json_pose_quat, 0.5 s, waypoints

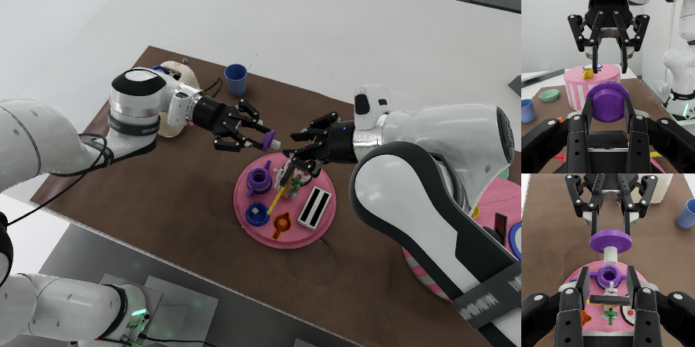R 463 48 351, 11 73 -67, 99 -9 6, 40. L 476 121 321, -10 -99 -5, -99 10 -7, 39. Camera 151 -4 859, 40 16 -90, 36 -93 -1
{"right": {"position": [0.463, 0.048, 0.351], "rotation": [0.252, -0.667, -0.625, -0.318], "gripper": 0.040}, "left": {"position": [0.476, 0.121, 0.321], "rotation": [0.495, 0.467, -0.554, 0.479], "gripper": 0.039}}

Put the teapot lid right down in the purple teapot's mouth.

{"left": {"position": [0.473, 0.122, 0.323], "rotation": [0.490, 0.470, -0.553, 0.482], "gripper": 0.000}}
